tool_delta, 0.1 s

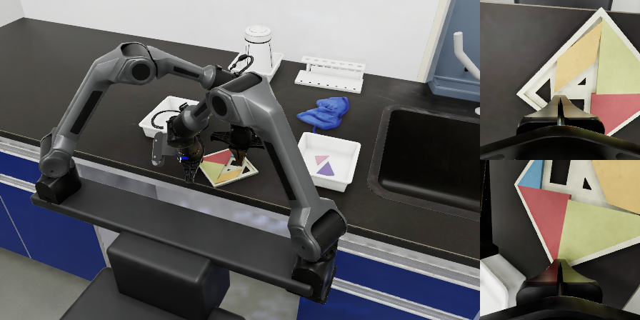R -119 709 898, 9 81 57, -6 58 -81, 0. L 1 703 885, 0 100 1, -95 0 30, 0. Camera 730, 0 62 78, 100 0 0

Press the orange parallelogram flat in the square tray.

R501503502499500500500 L500496500500500521500
